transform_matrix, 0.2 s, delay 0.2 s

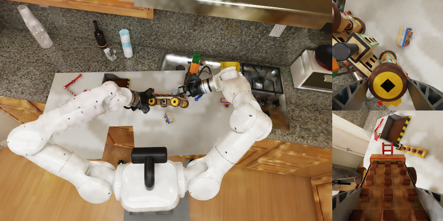R 446 -128 228, 4 86 -50, 38 -48 -79, 78. L 415 5 229, 38 -48 -79, -41 68 -61, 51. Camera -117 -39 1085, 48 -3 -88, -3 -100 2
right matrix: 0.922 0.384 0.043 0.446 0.159 -0.479 0.863 -0.128 0.352 -0.789 -0.503 0.228; gripper: 0.078
left matrix: -0.830 -0.409 0.381 0.415 -0.555 0.679 -0.480 0.005 -0.062 -0.610 -0.790 0.229; gripper: 0.051

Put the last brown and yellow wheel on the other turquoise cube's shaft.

right matrix: 0.922 0.384 0.044 0.446 0.159 -0.481 0.862 -0.129 0.352 -0.788 -0.505 0.227; gripper: 0.036
left matrix: -0.830 -0.407 0.380 0.417 -0.554 0.680 -0.481 0.002 -0.063 -0.610 -0.790 0.226; gripper: 0.010
